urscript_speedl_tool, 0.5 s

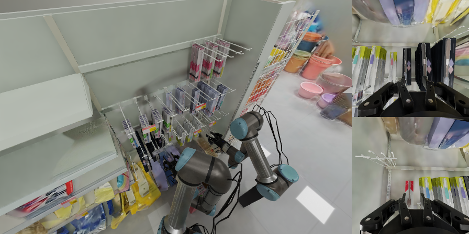R 294 1014 713, -58 17 80, -81 0 -59, 47. L -57 944 472, -51 18 84, -86 0 -52, 56. Camera 1690, 0 74 67, 100 0 0

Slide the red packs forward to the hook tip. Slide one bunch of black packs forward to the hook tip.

speedl(in_tool([-0.001, -0.001, -0.001, 0.00, 0.00, 0.00]), a=5) # right
rq_move(117) # right
speedl(in_tool([0.040, -0.020, 0.032, -0.02, -0.01, -0.01]), a=5) # left
rq_move(91) # left
